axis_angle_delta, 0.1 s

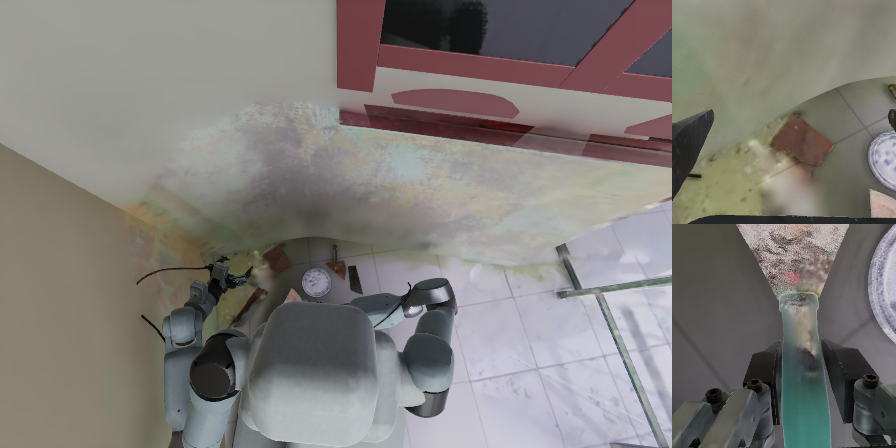R 158 86 58, 12 31 -94, 93 -38 -1, 27. L 287 336 358, 76 -21 -61, -25 -97 2, 101. Camera 71 -17 1433, 34 2 -94, 8 -100 1

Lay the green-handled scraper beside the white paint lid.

right position: 0.1 0.0 -0.2; rotation: -0.54 -0.38 0.75 0.1; gripper: 0.0
